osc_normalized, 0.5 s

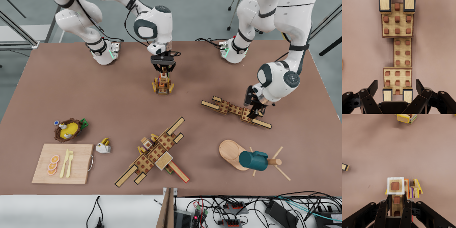R 285 -26 190, 26 -3 -96, -7 -100 1, 32. L 501 521 92, 1 1 -100, -93 37 -1, 89. Camera 827 28 939, -34 -2 -94, 0 100 -2

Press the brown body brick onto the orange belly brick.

[-0.010, -0.076, -0.063, -0.005, -0.015, 0.003, 1.00, 0.000, 0.000, 0.000, 0.000, 0.000, 0.000, -1.00]
